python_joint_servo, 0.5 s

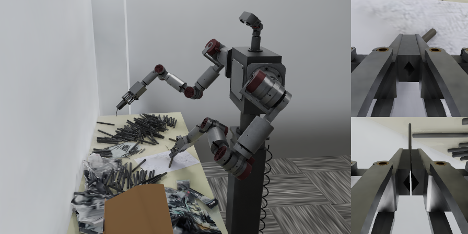R joints 128 -75 -37 -77 25 84 113, 638 -472 135, 75 26 -61, -45 88 -17, 1. L joints 53 73 -14 -105 -11 57 -43, 354 33 33, 37 -61 -71, -86 -52 0, 0. Camera 516 1714 856, -10 -93 -34, -99 11 0
right.servo_j([2.228, -1.316, -0.647, -1.347, 0.428, 1.466, 1.971])
right.gripper.move(0.001)
left.servo_j([0.923, 1.277, -0.249, -1.828, -0.189, 0.993, -0.755])
left.gripper.move(0.000)

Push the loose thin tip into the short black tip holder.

right.gripper.move(0.000)
left.servo_j([0.933, 1.278, -0.246, -1.812, -0.179, 0.975, -0.756])
